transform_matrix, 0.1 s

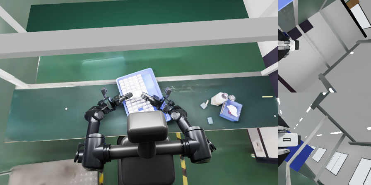R 343 -14 225, 39 87 31, 62 0 -79, 33. L 350 69 229, 29 -93 23, -62 0 79, 4. Camera 35 22 1250, 31 -1 -95, -7 -100 -1
right matrix: 0.685 0.616 0.390 0.343 -0.497 0.003 0.868 -0.014 0.533 -0.788 0.308 0.225; gripper: 0.033
left matrix: 0.731 -0.616 0.294 0.350 0.374 0.001 -0.927 0.069 0.571 0.787 0.232 0.229; gripper: 0.004

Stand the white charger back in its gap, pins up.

right matrix: 0.684 0.616 0.390 0.343 -0.497 0.003 0.867 -0.026 0.533 -0.788 0.308 0.225; gripper: 0.038
left matrix: 0.732 -0.620 0.282 0.349 0.350 -0.013 -0.937 0.074 0.585 0.784 0.207 0.230; gripper: 0.000
